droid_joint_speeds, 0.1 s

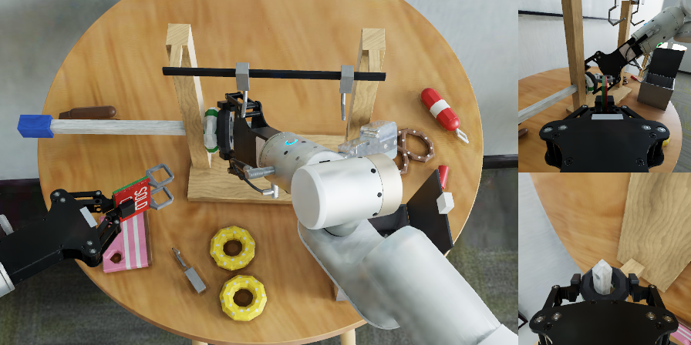R joints 40 2 -43 -67 133 -16 -41, 598 64 95, 61 46 -65, -72 -2 -69, 54. L joints -34 60 68 -79 -62 -26 -32, 480 175 140, 57 -80 -17, -81 -58 4, 6. Camera 150 3 877, 45 3 -89, 2 -100 -2

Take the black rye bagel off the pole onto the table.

[-0.02, 0.21, 0.09, -0.20, 0.05, 0.04, -0.13, 0.38, 0.00, 0.00, 0.00, 0.00, 0.00, 0.00, 0.00, 1.00]
